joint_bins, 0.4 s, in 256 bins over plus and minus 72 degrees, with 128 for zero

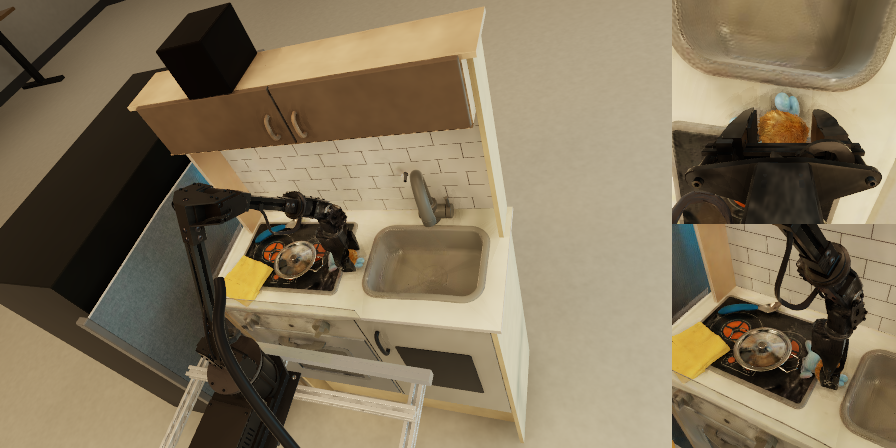R joints -13 27 24 3 36 -114, 305 -72 93, 2 0 -100, -99 -15 -2, 50. Camera -192 -502 840, 55 46 -70, 30 -89 -35

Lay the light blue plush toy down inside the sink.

128 130 128 128 126 128 36
